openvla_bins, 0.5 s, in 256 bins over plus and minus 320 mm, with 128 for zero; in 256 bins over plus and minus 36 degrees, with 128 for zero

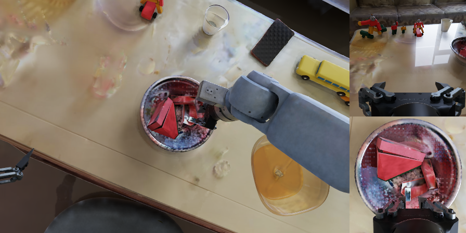R 68 0 842, -29 13 95, 28 -94 21, 26. L -363 45 652, 28 -61 74, 85 51 9, 103. Camera 862, 19 -17 -97

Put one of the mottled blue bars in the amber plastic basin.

125 130 134 127 127 128 63 128 128 128 128 128 128 255
